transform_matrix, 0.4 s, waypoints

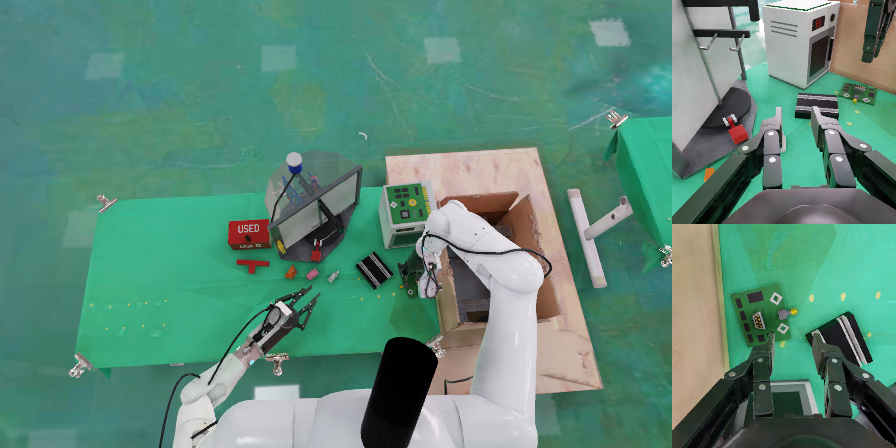R 416 -178 132, -6 6 -100, -8 100 6, 38. L 361 128 177, 69 -67 -27, -70 -72 -1, 29. Camera 53 59 1468, 38 0 -93, -2 -100 -1
right matrix: -0.995 -0.079 -0.060 0.416 -0.082 0.995 0.055 -0.178 0.055 0.060 -0.997 0.132; gripper: 0.038
left matrix: 0.189 -0.697 0.692 0.361 -0.192 -0.718 -0.669 0.128 0.963 -0.007 -0.269 0.177; gripper: 0.029

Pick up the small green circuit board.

right matrix: -0.955 -0.294 0.032 0.427 -0.296 0.950 -0.101 -0.210 -0.001 -0.106 -0.994 0.080; gripper: 0.036
left matrix: 0.259 -0.633 0.729 0.317 -0.217 -0.774 -0.595 0.136 0.941 -0.004 -0.338 0.098; gripper: 0.028
